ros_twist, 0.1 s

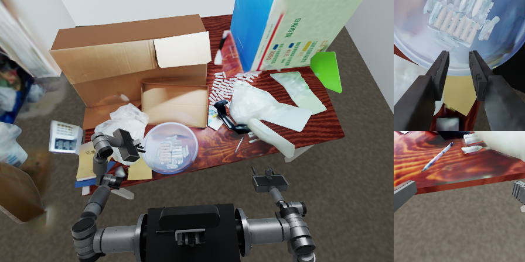R 316 -403 142, 78 0 -62, -1 -100 -1, 92. L 423 260 255, 16 -36 -92, -90 -43 1, 20. Camera 21 -17 1291, 43 -2 -90, -5 -100 0

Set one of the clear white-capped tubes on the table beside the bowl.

right_twist: {linear: {x: 0.000, y: 0.000, z: 0.000}, angular: {x: 0.00, y: 0.00, z: 0.00}}
right_gripper: {position: 0.092}
left_twist: {linear: {x: 0.005, y: -0.063, z: -0.069}, angular: {x: -0.03, y: 0.00, z: -0.34}}
left_gripper: {position: 0.019}
